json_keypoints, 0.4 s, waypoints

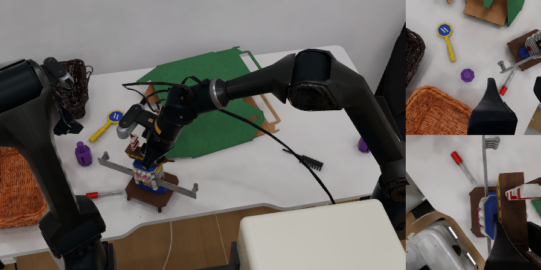R 232 155 166, 20 30 -93, 84 -55 1, 26. L 308 325 239, 26 -45 -86, -86 -50 0, 50. Camera -399 157 989, 63 -12 -77, -19 -98 0
{"right": {"points": [207.5, 119.1, 277.7, 212.6, 167.2, 165.5, 250.9, 142.0, 165.8]}, "left": {"points": [276.8, 378.4, 342.1, 278.1, 307.2, 239.4, 338.3, 342.4, 239.5]}}

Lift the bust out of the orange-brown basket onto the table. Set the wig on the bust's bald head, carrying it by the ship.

{"right": {"points": [209.8, 116.9, 266.0, 226.3, 158.6, 154.2, 242.9, 147.4, 154.3]}, "left": {"points": [276.8, 378.3, 342.3, 278.4, 307.4, 239.4, 338.3, 342.4, 239.6]}}
